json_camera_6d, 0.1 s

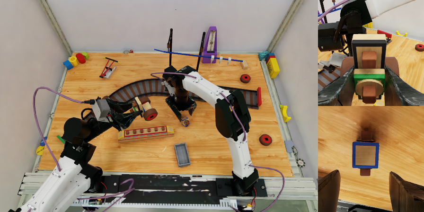R 117 46 1004, 3 54 84, 86 -44 25, 55. L -78 6 743, 84 -54 -1, 47 75 -45, 31. Camera 953, -2 -51 -86
{"right": {"position": [0.117, 0.046, 1.004], "rotation": [-0.508, -0.714, 0.481, 0.861, -0.441, 0.255], "gripper": 0.055}, "left": {"position": [-0.078, 0.006, 0.743], "rotation": [-0.248, -0.379, -0.892, 0.475, 0.755, -0.453], "gripper": 0.031}}

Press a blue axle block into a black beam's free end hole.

{"right": {"position": [0.116, 0.042, 1.005], "rotation": [-0.490, -0.724, 0.485, 0.871, -0.426, 0.244], "gripper": 0.056}, "left": {"position": [-0.080, 0.003, 0.746], "rotation": [-0.247, -0.382, -0.891, 0.488, 0.745, -0.454], "gripper": 0.019}}
